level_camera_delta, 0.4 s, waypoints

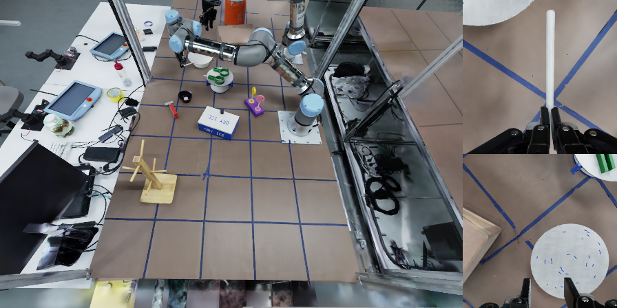R -107 753 1343, 1 100 0, -64 1 -77, 36. L -287 905 1155, 0 100 0, 55 0 -83, 6. Camera 1014, 5 88 47, 100 -5 0

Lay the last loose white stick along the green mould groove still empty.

R500500500500500500499 L605465509500562500494
